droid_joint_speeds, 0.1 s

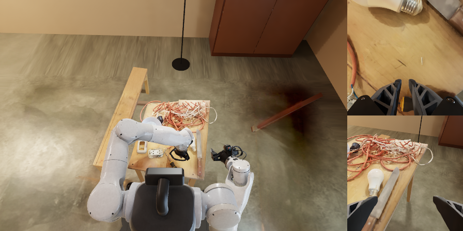R joints -115 -82 123 -135 -11 50 55, 351 -296 166, 77 22 -60, 29 -96 1, 82. L joints -3 -90 32 -83 -143 49 39, 347 -72 57, 0 0 -100, -79 -61 0, 12. Camera -114 -18 1222, 55 -1 -84, 1 -100 2

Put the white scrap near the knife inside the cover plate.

[0.00, 0.00, 0.00, 0.00, 0.00, 0.00, 0.00, 0.00, 0.16, -0.35, 0.01, 0.30, -0.30, -0.22, 0.23, 0.85]
